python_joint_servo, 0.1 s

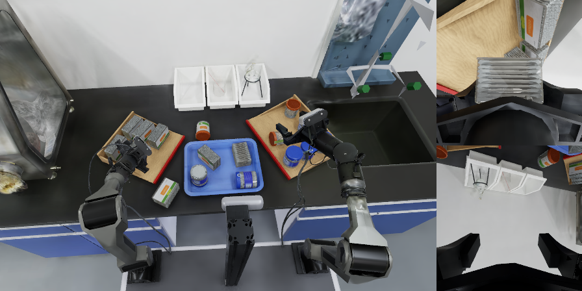R joints -9 68 -60 63 38 -71, 362 -228 347, 84 43 -32, -46 89 -1, 83. L joints 12 95 -45 55 -11 5, 423 351 120, 80 1 -60, 48 60 64, 68. Camera -174 33 1032, 55 -2 -83, -5 -100 -1
right.servo_j([-0.149, 1.195, -1.040, 1.100, 0.665, -1.233])
right.gripper.move(0.083)
left.servo_j([0.203, 1.659, -0.785, 0.956, -0.193, 0.096])
left.gripper.move(0.068)

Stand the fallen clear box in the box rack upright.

right.gripper.move(0.085)
left.servo_j([0.160, 1.675, -0.862, 1.015, -0.024, 0.197])
left.gripper.move(0.051)
